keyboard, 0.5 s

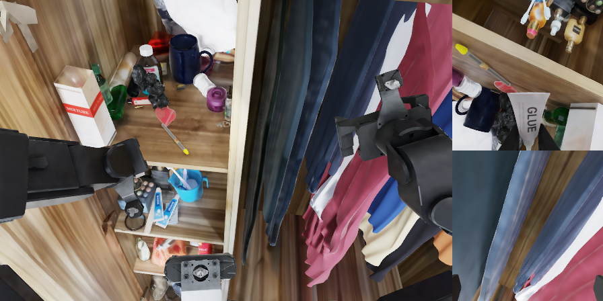R 262 374 427, -6 34 94, 94 -30 17, 99. L -180 518 436, 10 66 75, -92 34 -18, 14. Camera 983, 2 75 66, 100 -3 0

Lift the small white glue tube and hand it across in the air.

L> a8 r5 s19 i4 q3 l2 x5
